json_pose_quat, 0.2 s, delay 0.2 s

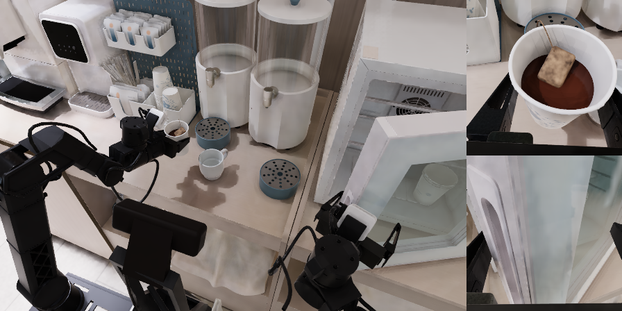R 285 -269 250, 93 -37 0, -37 -93 0, 101. L 457 227 136, 93 -20 -31, -21 -98 0, 61. Camera -83 -147 722, 64 24 -73, 35 -94 -1
{"right": {"position": [0.285, -0.269, 0.250], "rotation": [0.133, 0.694, -0.133, 0.695], "gripper": 0.101}, "left": {"position": [0.457, 0.227, 0.136], "rotation": [0.060, 0.805, -0.085, 0.584], "gripper": 0.061}}

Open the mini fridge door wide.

{"right": {"position": [0.239, -0.299, 0.249], "rotation": [0.077, 0.702, -0.078, 0.704]}, "left": {"position": [0.461, 0.189, 0.156], "rotation": [0.077, 0.801, -0.110, 0.584], "gripper": 0.058}}
